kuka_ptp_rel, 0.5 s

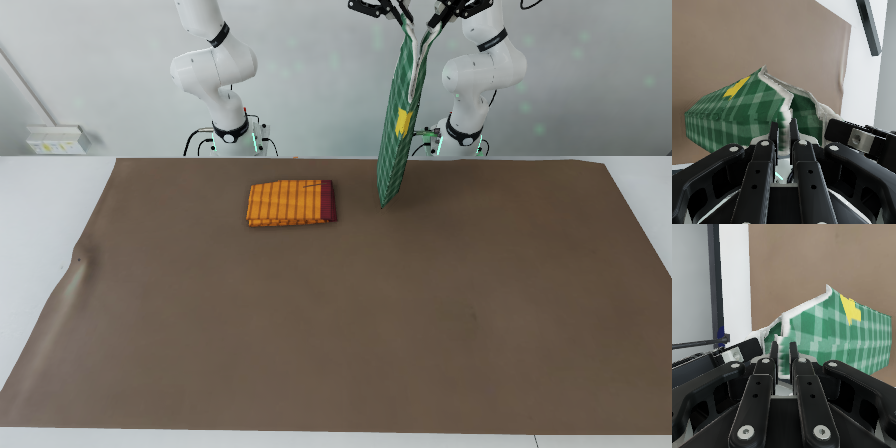R joints 21 -15 20 -93 27 116 43, 366 78 549, 21 65 -73, 1 -75 -66, 12. L joints 8 -42 -19 -110 -44 98 -23, 361 139 539, 35 -55 -76, 10 -79 61, 12. Camera 1052 -40 879, -59 0 -81, -1 100 1

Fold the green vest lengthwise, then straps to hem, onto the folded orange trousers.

R: PTP_REL {A1 0.01, A2 -0.25, A3 0.33, A4 -0.53, A5 -0.26, A6 0.95, A7 0.38}
R: GRIP(0.0)
L: PTP_REL {A1 0.33, A2 -0.38, A3 -0.40, A4 -0.31, A5 -0.17, A6 0.51, A7 -0.38}
L: GRIP(0.0)
